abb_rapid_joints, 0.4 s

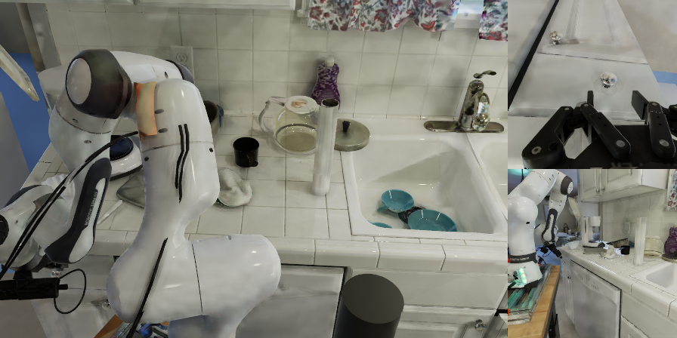R joints 42 44 40 -127 -106 137 133, 101 544 124, 41 29 -87, -56 83 1, 56. Camera -381 -305 1095, 69 37 -62, 48 -88 0
MoveAbsJ [42.0,43.7,39.6,-127.1,-105.9,136.7,133.4], vmax, fine, tool0;
g_MoveTo 56.0;

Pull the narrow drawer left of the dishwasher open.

MoveAbsJ [44.4,52.2,35.9,-120.2,-110.2,135.1,133.9], vmax, fine, tool0;
g_MoveTo 55.9;
